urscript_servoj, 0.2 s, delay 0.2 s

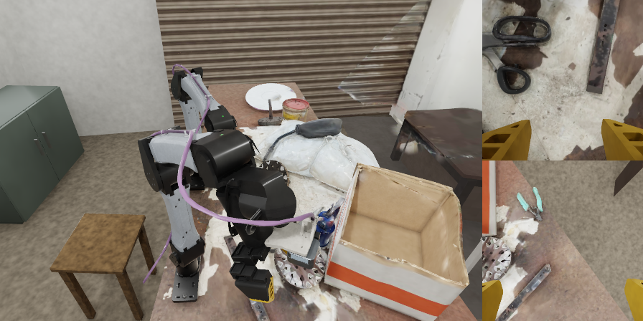R joints -51 85 108 -86 -11 -19, 214 -452 331, 43 -24 -87, -50 -87 0, 92. L joints -62 81 61 -44 0 0, 159 -65 149, 22 -39 -89, -88 -48 0, 51. Camera 130 -753 798, 4 81 -59, 100 -5 0
servoj([-0.8967, 1.4749, 1.8804, -1.4929, -0.1876, -0.3363]) # right
rq_move(3) # right
servoj([-1.0747, 1.4107, 1.0687, -0.7646, -0.0051, -0.0024]) # left
rq_move(115) # left

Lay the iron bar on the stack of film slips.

halt
